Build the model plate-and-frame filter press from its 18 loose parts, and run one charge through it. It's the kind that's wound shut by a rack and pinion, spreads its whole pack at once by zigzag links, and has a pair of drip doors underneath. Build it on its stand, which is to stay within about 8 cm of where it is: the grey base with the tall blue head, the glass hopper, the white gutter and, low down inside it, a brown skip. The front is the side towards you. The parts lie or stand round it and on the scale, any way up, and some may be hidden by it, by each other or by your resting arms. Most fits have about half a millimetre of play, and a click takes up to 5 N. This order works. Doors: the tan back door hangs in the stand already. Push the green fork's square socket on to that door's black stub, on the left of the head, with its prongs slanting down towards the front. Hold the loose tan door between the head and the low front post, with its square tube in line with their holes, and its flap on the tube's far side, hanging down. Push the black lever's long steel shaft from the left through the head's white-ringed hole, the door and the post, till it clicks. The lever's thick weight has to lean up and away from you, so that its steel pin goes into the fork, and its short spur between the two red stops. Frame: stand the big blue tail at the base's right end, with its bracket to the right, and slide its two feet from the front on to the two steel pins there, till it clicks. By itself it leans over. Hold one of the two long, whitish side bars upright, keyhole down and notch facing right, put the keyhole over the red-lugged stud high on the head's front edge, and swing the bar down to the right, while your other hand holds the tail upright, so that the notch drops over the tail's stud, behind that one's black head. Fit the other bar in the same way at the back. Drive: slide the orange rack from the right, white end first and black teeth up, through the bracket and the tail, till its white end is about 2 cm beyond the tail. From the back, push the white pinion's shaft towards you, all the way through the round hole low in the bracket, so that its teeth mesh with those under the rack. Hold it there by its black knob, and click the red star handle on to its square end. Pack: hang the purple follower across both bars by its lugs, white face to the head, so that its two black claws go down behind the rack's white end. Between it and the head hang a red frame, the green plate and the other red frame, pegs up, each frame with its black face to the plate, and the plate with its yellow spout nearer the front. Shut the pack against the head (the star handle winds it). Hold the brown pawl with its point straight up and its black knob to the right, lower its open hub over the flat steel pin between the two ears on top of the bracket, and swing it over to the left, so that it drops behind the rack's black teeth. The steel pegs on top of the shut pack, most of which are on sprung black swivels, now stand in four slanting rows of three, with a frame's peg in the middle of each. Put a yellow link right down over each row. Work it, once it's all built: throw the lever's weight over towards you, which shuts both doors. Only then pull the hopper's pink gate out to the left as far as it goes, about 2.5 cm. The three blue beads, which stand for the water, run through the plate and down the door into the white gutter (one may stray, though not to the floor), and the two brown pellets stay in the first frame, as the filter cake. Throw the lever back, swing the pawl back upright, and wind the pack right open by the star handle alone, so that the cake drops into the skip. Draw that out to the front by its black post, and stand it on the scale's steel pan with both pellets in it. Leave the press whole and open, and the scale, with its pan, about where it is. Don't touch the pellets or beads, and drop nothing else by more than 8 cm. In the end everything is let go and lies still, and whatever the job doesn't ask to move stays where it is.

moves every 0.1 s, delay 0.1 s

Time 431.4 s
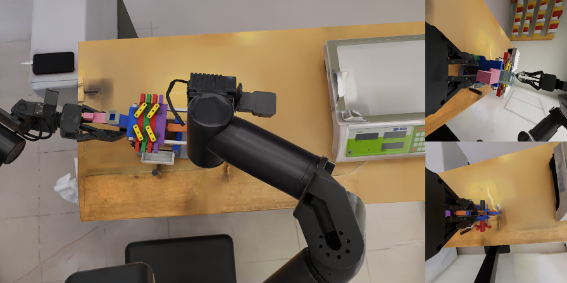C578 R499724310492600501493500400012e552646250 L442750313594535494500483401027e347709240

R515492499501501508500
R516494499501501507506
R517496499501501507500
R517499499501500507500
R517501498500500508500
